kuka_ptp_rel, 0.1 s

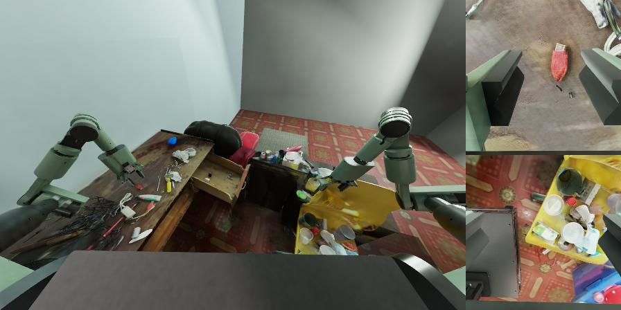R joints 133 -50 -86 -114 73 142 50, 436 -444 105, 3 1 -100, 0 -100 -1, 75. L joints 51 56 -76 -110 -62 126 67, 499 497 80, 1 0 -100, -87 49 -1, 41. Torso joints 597. Base. Camera 103 -3 629, 73 1 -69, 1 -100 0

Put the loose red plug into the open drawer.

L: PTP_REL {A1 1.73, A2 0.84, A3 -0.66, A4 0.37, A5 2.09, A6 -0.42, A7 2.07}
L: GRIP(42.7)
SET_base({forward 0.0, left 0.0, turn_left 0.06})
